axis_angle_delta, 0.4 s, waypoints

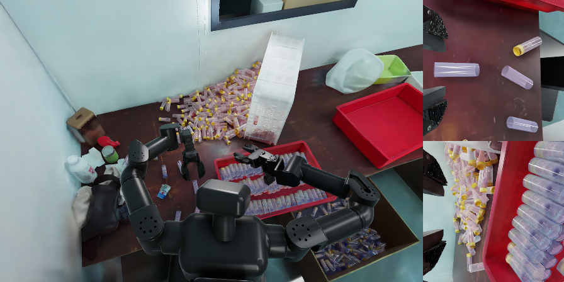R 497 -90 173, 64 54 -54, -64 77 1, 46. L 386 144 56, -52 -15 -84, -28 96 0, 48. Camera -184 32 1234, 57 2 -82, 4 -100 0

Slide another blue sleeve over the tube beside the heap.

right rotation: -0.28 -0.08 -0.96 0.1
left position: -1.2 -0.2 -3.2; rotation: 0.56 0.80 -0.22 0.2; gripper: 4.9
